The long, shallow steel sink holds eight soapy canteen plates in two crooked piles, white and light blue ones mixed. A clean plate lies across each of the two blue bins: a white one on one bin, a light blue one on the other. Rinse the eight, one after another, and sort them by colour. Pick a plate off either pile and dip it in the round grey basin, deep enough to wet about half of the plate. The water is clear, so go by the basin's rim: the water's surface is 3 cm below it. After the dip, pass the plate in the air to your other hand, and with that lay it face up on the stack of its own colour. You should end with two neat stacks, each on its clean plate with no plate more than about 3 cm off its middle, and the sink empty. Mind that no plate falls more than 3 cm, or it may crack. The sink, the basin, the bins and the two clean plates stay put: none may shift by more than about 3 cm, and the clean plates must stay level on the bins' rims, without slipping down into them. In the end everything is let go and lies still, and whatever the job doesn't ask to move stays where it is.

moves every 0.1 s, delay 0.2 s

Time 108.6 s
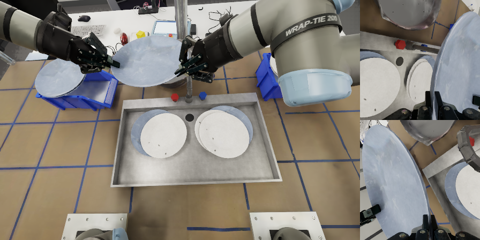C566 R497583321427567515556571457005 L451584331576565506562425521005

L500501500500500500495
R500498500500500500526 L500499500500500500495
R500497500500500500527 L500497500
R500497500500500500526 L500497500
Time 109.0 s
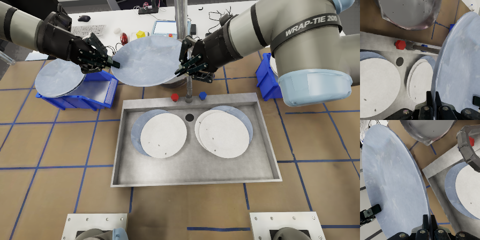C566 R497583321427567515556571457005 L452585332576565506562425521005

R500497500500500500527 L500497500
R501491500501500500516 L499494501
R502486500 L497492501
R504481500 L496489501
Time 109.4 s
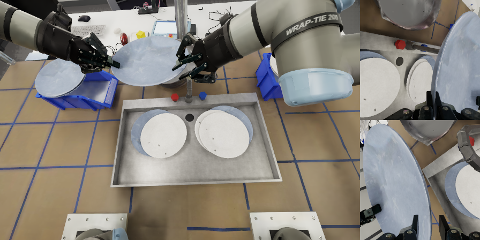C566 R497583321427567515556571457031 L452584332576565506562425521005

R505478500 L495488501
R506479500 L494489501
R506478500 L494488501
R506478499 L493488501
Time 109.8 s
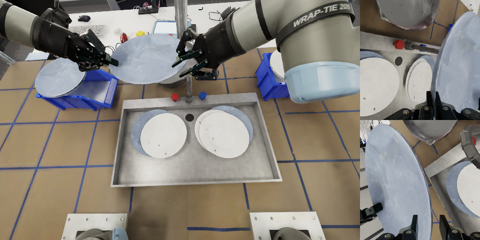C566 R498578321427567515556571457031 L451582332576564506562424521005

R506477499 L493488502
R507476499 L493488502
R506478500 L494489502
R505484500 L495492501
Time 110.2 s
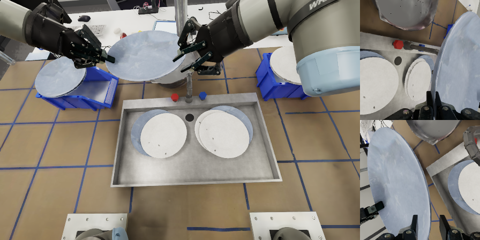C566 R499573320427567515556571457031 L450579332576564506562424521005

R504489500 L497495501
R502494500 L498497501
R502497501 L498499501
R501498501
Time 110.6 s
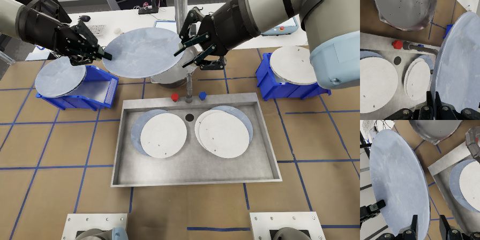C566 R500569320427567515556571457031 L449577332576564506562424521005

hold
hold
hold
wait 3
L487504508500499500495
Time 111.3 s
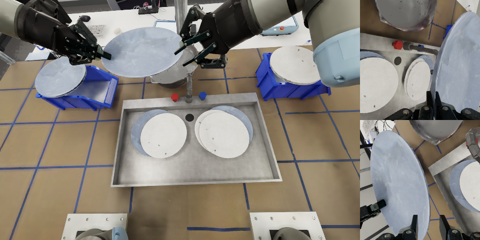C566 R501569320427567516556571457031 L448577333576565506562425521005

L448515529502494501495
L391532554503488502495
L397531550503488502495
L343548562505483504495
L375538545504487503495
L404529532503490503495
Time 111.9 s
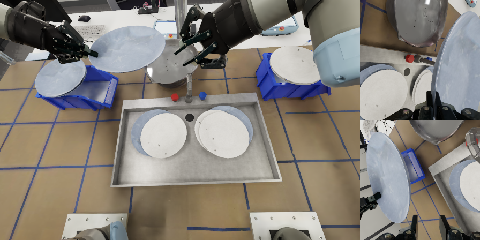C566 R501569320427567516556571457031 L426583344574565514561425525005

L361544532503486504495
L389535522503489503495
L332555520504483504495
L365545512503487503495
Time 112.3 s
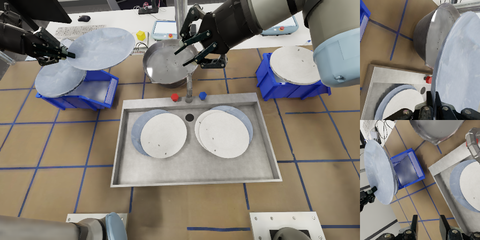C566 R501569320427567516556571457031 L396592353570567524561426529005

L397535507502490502495
L371545498502488503495
L402535496502491503495
L377544489502488504495
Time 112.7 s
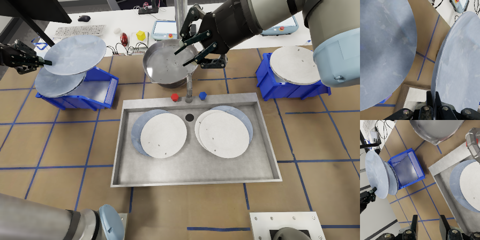C566 R501569320427567516556571457031 L365603356566568532559427534005

L390541486502489503495
L416531487501492503495
L444521490501495502495
L469512494501497501495
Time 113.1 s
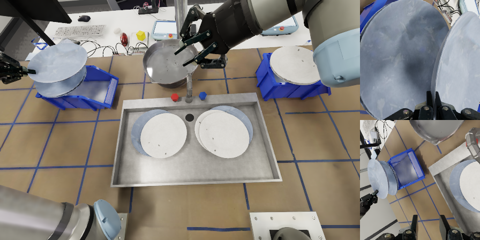C566 R501569320427567516556571457031 L338613353561569539558428538005

L485506497
L493503499
L497501500
hold
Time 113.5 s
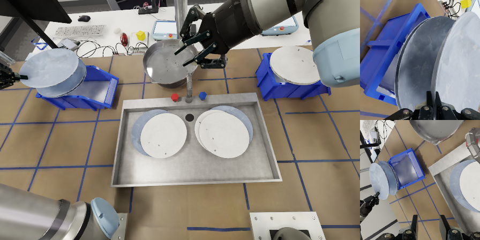C566 R501569320427567516556571457031 L331615351559569541558428539005

hold
hold
hold
hold
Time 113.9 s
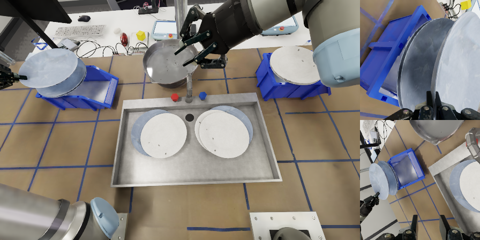C566 R501569320427567516556571457031 L330616352559569542557428539005

L502506500
L502512500
L502517501
L501521501
L501523501
L500520501
L500516501
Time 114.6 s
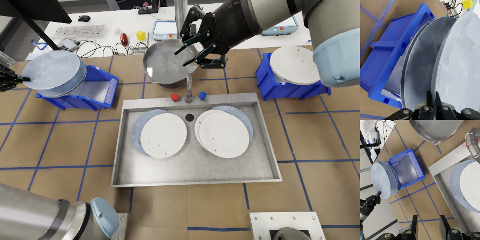C566 R501569320427567516556571457031 L331620352559569542557428539005

L500512500500500500514
L500509500500500500509
L500506500500500500509
L500503500500500500509
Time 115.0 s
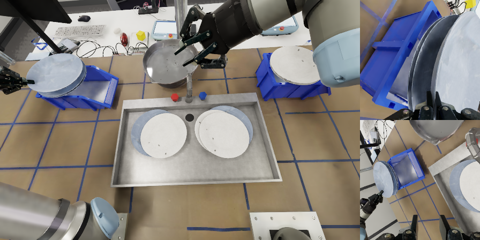C566 R501569320427567516556571457031 L331624352559569542557428539005

L500502500500500500507
hold
L495499497
L491497494
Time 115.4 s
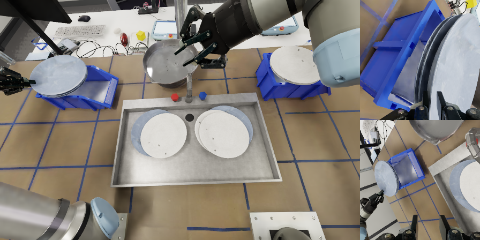C566 R501569320427567516556571457031 L331624352559569542557428539014

L488495491
L485493490
L485493490
L487494491
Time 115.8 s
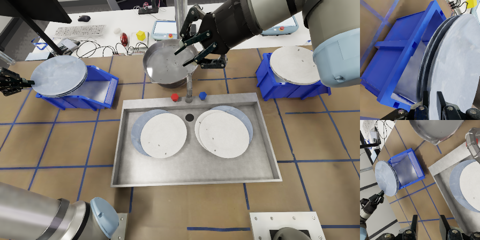C566 R501569320427567516556571457031 L329624350559569542557428539013

L488490492500500500517
L488487492499500500517
L488483492499500500517
L488480492500500500517
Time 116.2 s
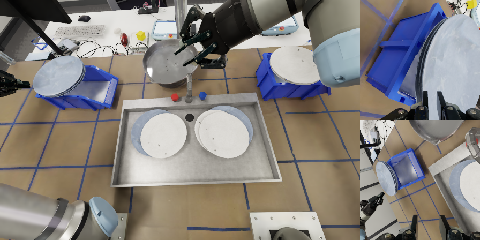C566 R501569320427567516556571457031 L326622348559569542557428539013

L489479492500500500511
L490480493
L493484495
L495488497
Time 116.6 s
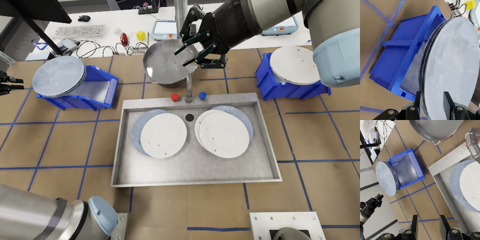C566 R501569320427567516556571457031 L324618347560569541557428539030

L497492498
L498495499
L499496499
L499496500
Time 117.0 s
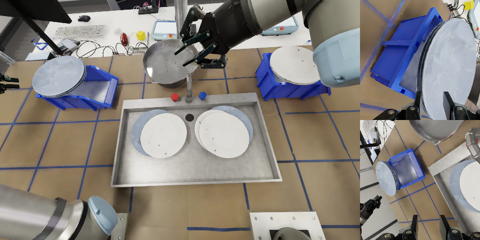C566 R501569320427567516556571457031 L323616346560569541557428539030

L499497500
L499497500
hold
hold
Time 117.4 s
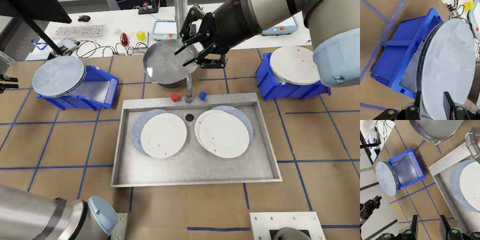C566 R501569320427567516556571457031 L322616346559569541557428539030

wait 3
R504499502501502500500
R517496507503508498500
R534491515507517497500
R555483522512527496500
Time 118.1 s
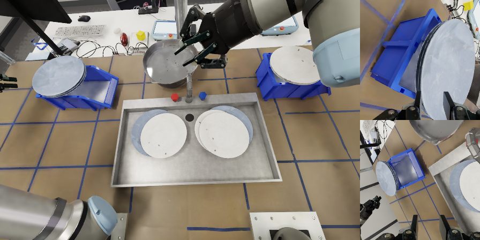C566 R501569321427567516556571457031 L322615346559569541557428539030

R572474526516535497500
R583466526519541498500
R586461521521543501500
R580460515520540502500
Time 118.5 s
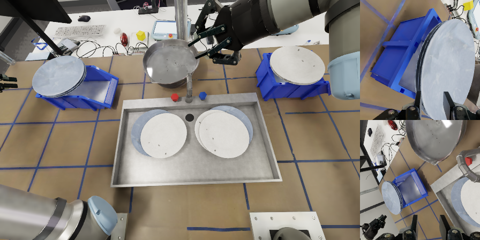C566 R514565326436566539548574453031 L322615346559569541557428539030

R565466509517532503500
R544476504512521503500
R527485502507513502500
R515492500504507501500
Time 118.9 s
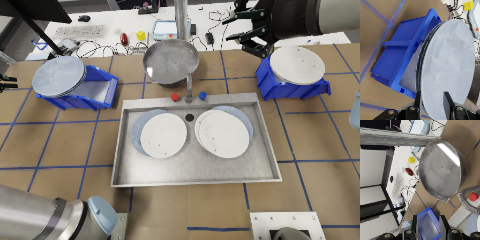C566 R532556330451557566532582452031 L322615346559569541557428539030

R508496500502503501500
R504498500
R502499500
hold
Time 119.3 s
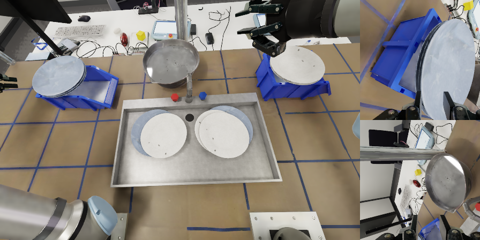C566 R535554330454554570528584453031 L322615346559569541557428539030

hold
hold
hold
L504501501
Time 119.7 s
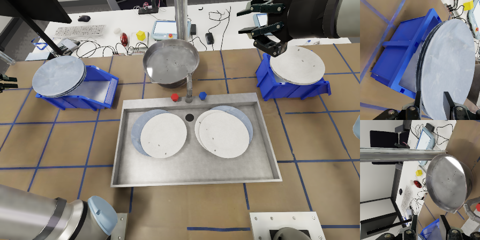C566 R535554330454554571528584454031 L322615346559569541557428539030

L515501503498501501500
L531502507495501502500
L552502511492502504500
L573502513489502507500
L594503514487502509500
L612504512485501511500
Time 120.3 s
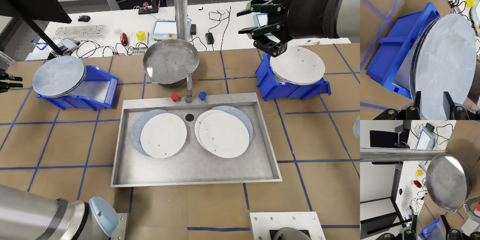C566 R535554330454554571528584454031 L331616348559572537559431542030

L628505508485500513500
L602504504489499511500
L610504499489498512500
L617504492490496514500
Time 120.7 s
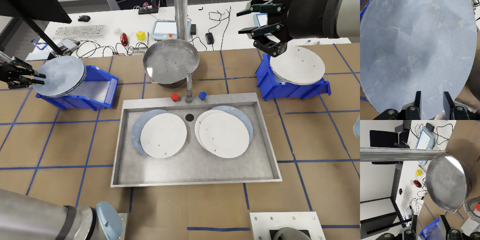C566 R535554330454554570528584454031 L357618351552581527565442549030

L632504485491494516500
L606503485494495513500
L612502477495493514500
L615502469498492515500
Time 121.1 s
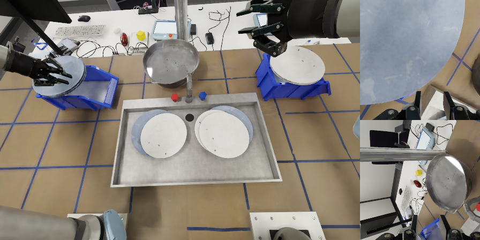C566 R535554330454554570528584454031 L385619349542588522569454556030

L624502459500490516500
L598501465501491513500
L598500458504490512500
L595499451506489511500
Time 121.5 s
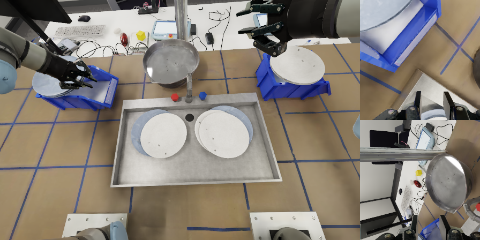C566 R535554330454554570528584454031 L413620342529593522570464561030

L597498443508487510500
L596497436510486508500
L589496433512486506500
L578496434513486504500
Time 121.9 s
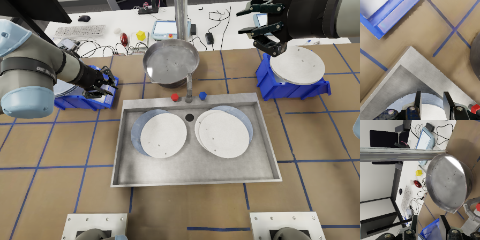C566 R535554330454554570528584454031 L436620331518594528567467566030

L566496438513487502500
L553496445512489500500
L541497454510491499500
L528497466507494499500
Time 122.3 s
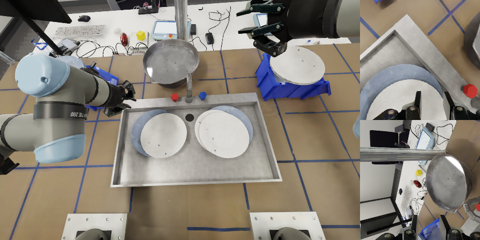C566 R535554330454554570528584454031 L454619316511591539561462570030

L517498478505496499500
L509498487503498499500
L505498493
L502499497
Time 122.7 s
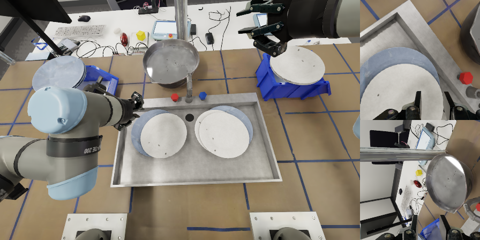C566 R535554330454554570528584454031 L461619308510589545557458570030

L501499498
hold
L504500500
L514504503502498500500
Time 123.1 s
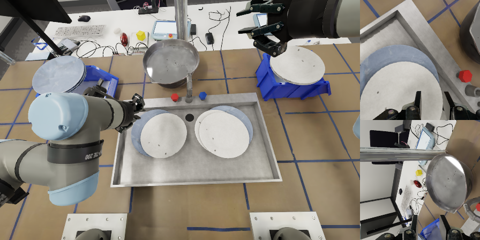C566 R535554330454554570528584454031 L461619307510588546557457570030

L531511505503497499500
L551519507506495498500
L573527505508493496500
L595534499511492493500
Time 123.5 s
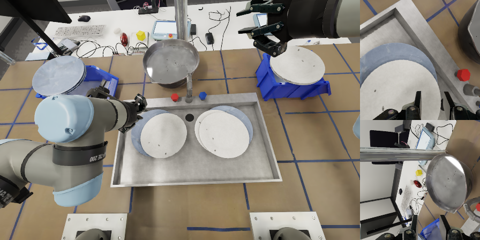C566 R535554330454554570528584454031 L466620308510587548555456570030

L613540488513491489500
L627544474514490486500
L601535475511492488500
L604538460511492485500
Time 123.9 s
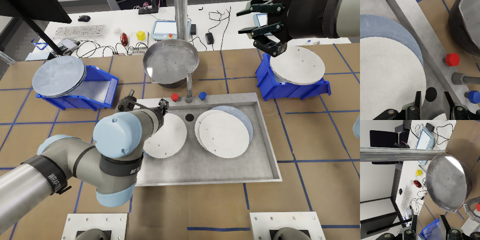C566 R535554330454554570528584454031 L489628308511582556548446569030

L605539446512492481500
L609542430512492478500
L585533441509494481500
L580534431508494480500
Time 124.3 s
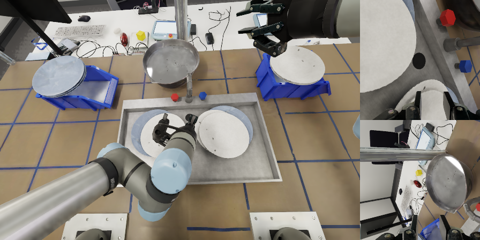C566 R535554330454554570528584454031 L515638298518574565535433566030

L571532427507495479500
L564531424506496479500
L554528428505497480500
L540522442503498484500
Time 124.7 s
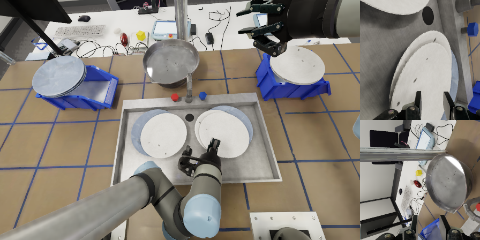C566 R535554330454554570528584454031 L534646281526565571519424562030

L525515461502498489500
L514510477501499494500
L507506488500499497500
L503503495
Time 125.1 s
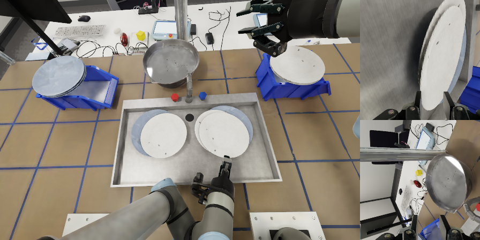C566 R535554330454554570528584454031 L543650268533559573508421560030

L502502498
hold
hold
hold
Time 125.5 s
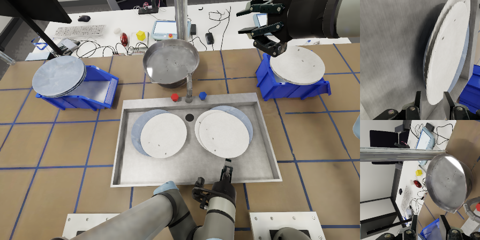C566 R535554330454554570528584454031 L544651266533559574507421561030

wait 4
L502503505
L504506509
L506509513
L508511516
L508512518499500499500
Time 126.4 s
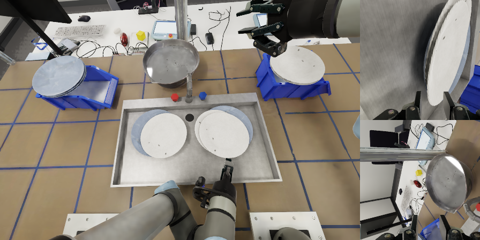C566 R535554330454554570528584454031 L545652268533559573507421561030

L509513519
L508512518
L507510515
L506508512
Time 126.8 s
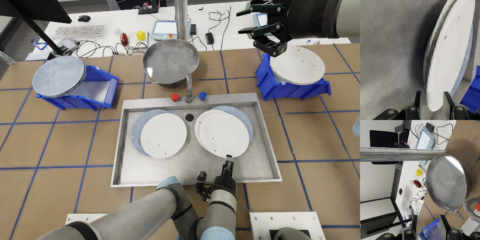C566 R535554330454554570528584454031 L547655272533560573507421561030

L504506509500500499469
L503505506500500499469
L502503504500500499469
L502502502
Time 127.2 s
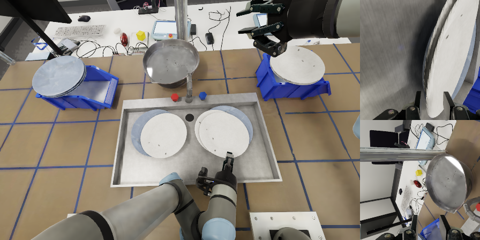C566 R535554330454554570528584454031 L548657275533560573507421561030

L501501501500500500476
L501500501500500500491
L500500501500500500491
L500501500500500500491
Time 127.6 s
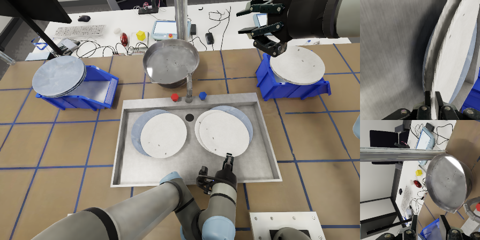C566 R535554330454554570528584454031 L548658275534560573506421561008

L500495500501500500491
L500488500502500500491
L500482500503500500491
L500477500504500500491
L500474500504501500491
L500477500504501500492
L500477500504501500492
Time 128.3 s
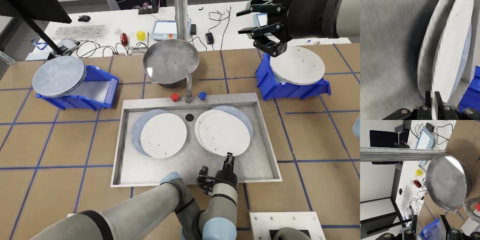C566 R535554330454554570528584454031 L548654276533558574507420560007

L500477499504501500493
L500476499504500500493
L500475499504500500493
L500474499504500500494
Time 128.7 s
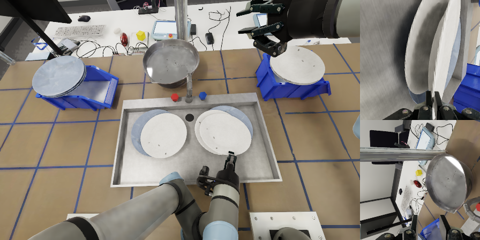C566 R535554330454554570528584454031 L548649276534556576507418557006

L500477499504500500494
L500482500503500500494
L500487500
L500492500
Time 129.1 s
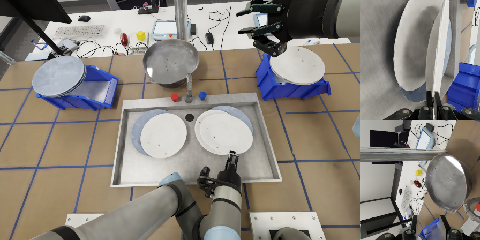C566 R535554330454554570528584454031 L548644276534554577508416555005

L501495500
L501496499
L501497499
L500497499
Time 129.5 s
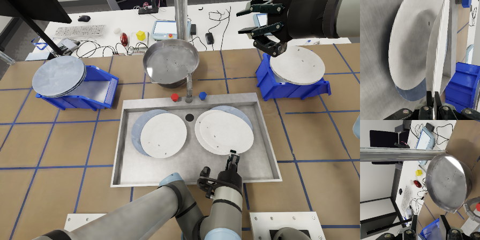C566 R535554330454554570528584454031 L548642276534553578508416554005

L500498500
hold
hold
hold
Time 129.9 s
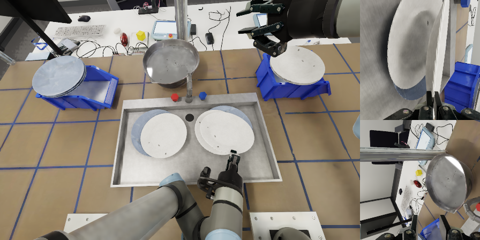C566 R535554330454554570528584454031 L548641275534553578507416554005

hold
L501498505
L504492519498502500495
L508480541497504501494
L510465567495507501494
L507446593494509502495
L499425614494512501495
